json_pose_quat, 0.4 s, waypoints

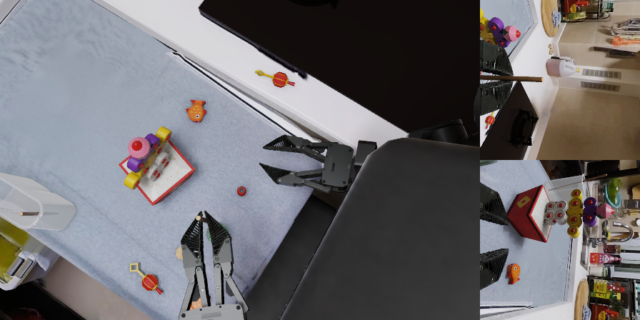R 239 -160 125, 91 33 -26, 34 -94 0, 32. L 246 12 333, 65 -75 -15, -75 -66 7, 5. Camera 176 27 926, 12 -19 -97, -84 -55 0
{"right": {"position": [0.239, -0.160, 0.125], "rotation": [0.106, -0.782, -0.139, -0.599], "gripper": 0.032}, "left": {"position": [0.246, 0.012, 0.333], "rotation": [0.292, 0.699, -0.289, 0.585], "gripper": 0.005}}

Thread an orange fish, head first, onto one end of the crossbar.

{"left": {"position": [0.260, 0.013, 0.332], "rotation": [0.362, 0.704, -0.199, 0.578], "gripper": 0.000}}
